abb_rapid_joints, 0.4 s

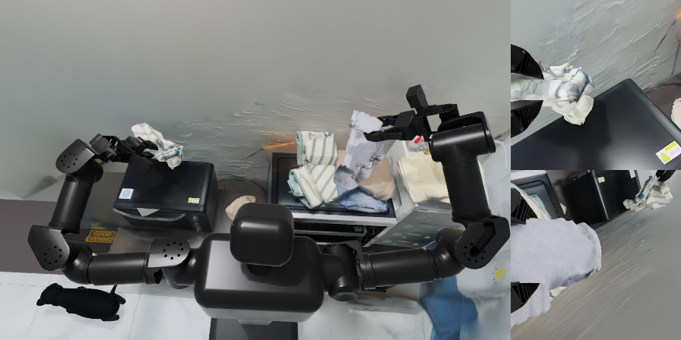R joints 9 -109 -44 -90 -65 47 78, 450 -351 704, 36 67 -65, 88 -47 0, 44. L joints -77 96 -59 -100 1 -31 -64, 454 438 517, 55 -23 -80, -62 53 -58, 23. Camera -170 19 1421, 52 1 -85, 4 -100 2
T_ROB_R: MoveAbsJ [9.4,-108.7,-43.8,-89.8,-65.0,47.3,78.1], vmax, fine, tool0;
T_ROB_R: g_MoveTo 44.3;
T_ROB_L: MoveAbsJ [-77.3,95.8,-58.7,-99.8,1.1,-30.7,-64.4], vmax, fine, tool0;
T_ROB_L: g_MoveTo 23.2;

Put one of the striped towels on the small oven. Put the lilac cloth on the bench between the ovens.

T_ROB_R: g_MoveTo 0.0;
T_ROB_L: MoveAbsJ [-66.5,104.2,-57.4,-99.9,-1.2,-36.2,-54.9], vmax, fine, tool0;
T_ROB_L: g_MoveTo 0.0;
